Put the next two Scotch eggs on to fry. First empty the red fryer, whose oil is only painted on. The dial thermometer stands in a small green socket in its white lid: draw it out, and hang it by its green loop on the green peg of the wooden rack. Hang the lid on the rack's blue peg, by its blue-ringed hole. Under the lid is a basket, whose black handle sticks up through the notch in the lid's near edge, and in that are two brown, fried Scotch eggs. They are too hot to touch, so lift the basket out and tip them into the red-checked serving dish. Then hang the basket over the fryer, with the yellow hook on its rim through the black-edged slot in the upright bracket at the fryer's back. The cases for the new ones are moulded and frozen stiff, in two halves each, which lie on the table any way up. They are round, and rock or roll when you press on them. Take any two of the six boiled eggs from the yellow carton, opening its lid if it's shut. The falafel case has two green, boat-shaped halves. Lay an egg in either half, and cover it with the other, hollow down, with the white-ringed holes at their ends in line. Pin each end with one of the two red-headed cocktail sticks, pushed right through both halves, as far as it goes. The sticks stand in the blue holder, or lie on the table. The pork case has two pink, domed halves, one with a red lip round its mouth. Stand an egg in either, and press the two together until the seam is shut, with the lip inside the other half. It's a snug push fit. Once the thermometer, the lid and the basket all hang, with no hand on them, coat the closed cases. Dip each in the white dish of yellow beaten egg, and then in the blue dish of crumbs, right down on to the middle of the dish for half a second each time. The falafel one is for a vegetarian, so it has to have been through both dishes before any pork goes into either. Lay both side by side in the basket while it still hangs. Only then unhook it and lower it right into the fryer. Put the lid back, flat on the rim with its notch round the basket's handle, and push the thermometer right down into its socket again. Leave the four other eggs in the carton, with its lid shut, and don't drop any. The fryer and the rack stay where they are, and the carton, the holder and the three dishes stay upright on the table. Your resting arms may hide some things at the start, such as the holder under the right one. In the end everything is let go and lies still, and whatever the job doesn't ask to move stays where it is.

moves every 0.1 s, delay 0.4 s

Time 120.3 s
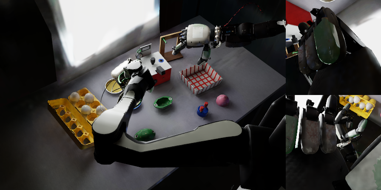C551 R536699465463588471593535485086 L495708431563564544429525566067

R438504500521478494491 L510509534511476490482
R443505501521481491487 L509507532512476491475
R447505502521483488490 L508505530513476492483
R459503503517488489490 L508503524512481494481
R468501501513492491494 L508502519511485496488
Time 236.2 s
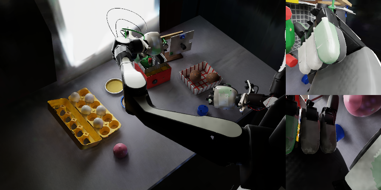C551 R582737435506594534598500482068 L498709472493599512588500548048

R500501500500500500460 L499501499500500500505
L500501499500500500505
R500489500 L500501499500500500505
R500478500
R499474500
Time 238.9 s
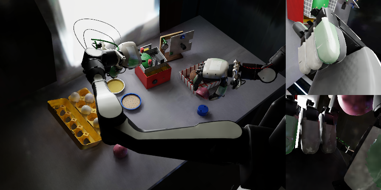C551 R552710423447569451580522444052 L473703438498600502583501556052

R469484492475507517490 L466517468499492499500
R468483490475507517490 L473508477501494500500
R468483488475506517490 L480503485501496500500
R467483486474506518490 L491498494501498499500
R467484486474506518490 L497496501
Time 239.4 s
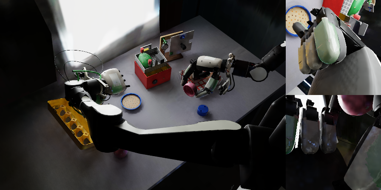C551 R538700420426525438566515427052 L458719419500600498577501563052

R467484485474506517490 L501494504503499498500
R467484484474505517490 L501494504503499498500
R471485485478504515490 L502495504
R475489486482503513490 L501495504
R485493490490502507490 L501494505
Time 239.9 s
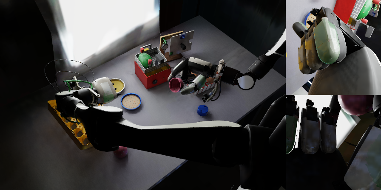C551 R524691417418474448554496416052 L452721415498600498576503565052

R493499494497500502490 L502494505
R498499497 L503495505
L502495504
L502495504
L502495505
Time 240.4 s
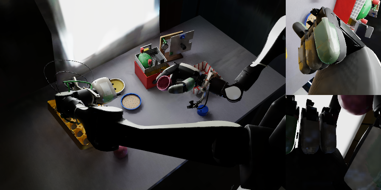C551 R515686412423449462552484416052 L452721414498600498575503566052

L502494505
L502494505
L502495505
L502495505
L502494505
L502494504
L502494504
L503495505
L502495505
L502494505
L502494505
L502495505
L502495504
L502494505
L502494505
L502494505
L502495504
L502495504
L502494505
L504506510502499497500
L505518515503499496500
L504523513502500497500
L507524510501500497500
L506513508501500497460
L504502507502500497460
L503496507502500498460
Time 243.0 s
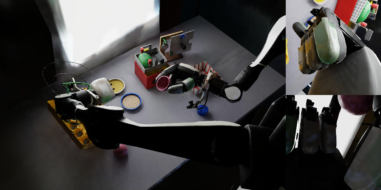C551 R515686412423449462552484416052 L451726416499600499575501566052

L502495506502499498469
L501495506502499498469
L502495506502499498469
L501485505503499499490
L501475505503499499490
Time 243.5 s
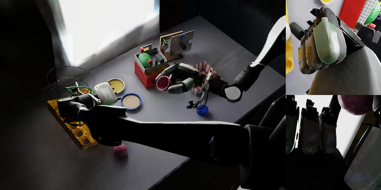C551 R515686412423449462552484416052 L452730417500600499576501565036

L501467505503499498490
L498461505503498498490
L498472505503499498490
L499484505503499499490
L501493504
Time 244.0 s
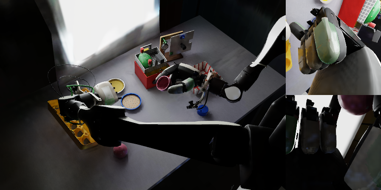C551 R515686412423449462552484416052 L453726417500600498576502565036

L502494504502499498490
L503494505502499497490
L502494505502499498490
L502494505503499498490
L503494505503500498490
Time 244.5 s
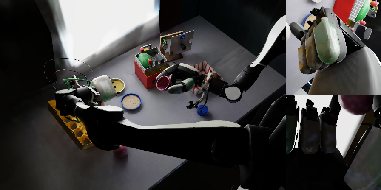C551 R515686412423449462552484416052 L452721417499600498576502565036

L502494505502499498490
L502495504
L502494505502499498490
L502494505502500498490
L502494504502500498490
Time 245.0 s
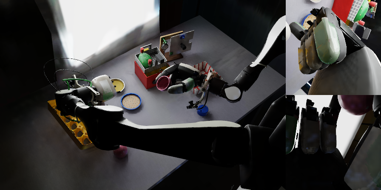C551 R515686412423449462552484416052 L452720417500600499576501566036

L502494505502499498490
L502494505502499498490
L503494505502499497490
L502494505503499497490
L502494505503499498490
